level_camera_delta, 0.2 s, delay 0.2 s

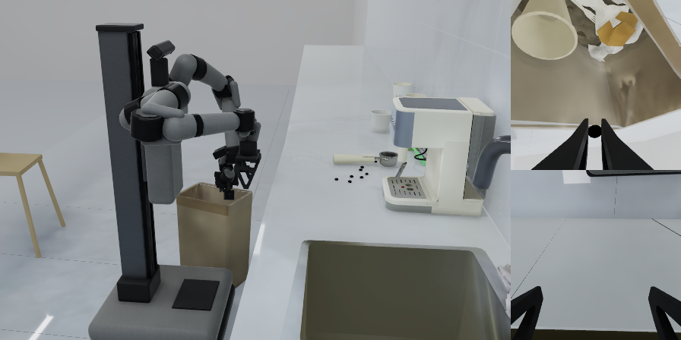R -23 588 1511, 0 100 -1, 13 1 99, 89. L -149 863 2105, -29 81 51, -95 -16 -28, 10. Camera 573, 0 34 94, 100 0 0

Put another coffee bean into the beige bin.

L503501501500501499490
